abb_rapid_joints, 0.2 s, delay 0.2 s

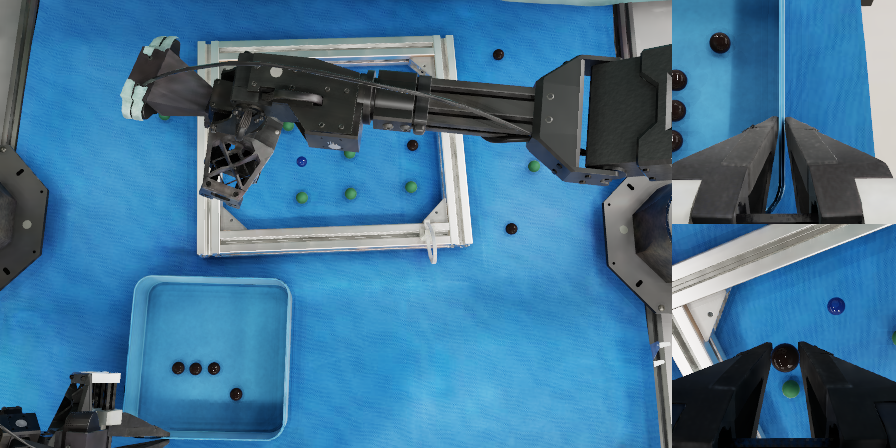R joints -7 42 -35 1 72 10, 70 109 107, 1 20 -98, 96 -29 -5, 14. L joints -65 8 44 -104 -44 54, -258 193 62, 0 -73 -68, -100 0 0, 3. Camera -159 11 791, 21 -3 -98, 2 -100 3
T_ROB_R: MoveAbsJ [-7.1,41.6,-35.1,0.6,72.0,10.0], vmax, fine, tool0;
T_ROB_R: g_MoveTo 14.1;
T_ROB_L: MoveAbsJ [-64.6,8.1,44.3,-104.0,-43.8,53.8], vmax, fine, tool0;
T_ROB_L: g_MoveTo 2.6;

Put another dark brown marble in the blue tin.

T_ROB_R: MoveAbsJ [-1.2,41.6,-34.6,2.6,72.2,12.8], vmax, fine, tool0;
T_ROB_R: g_MoveTo 0.0;
T_ROB_L: g_MoveTo 0.0;
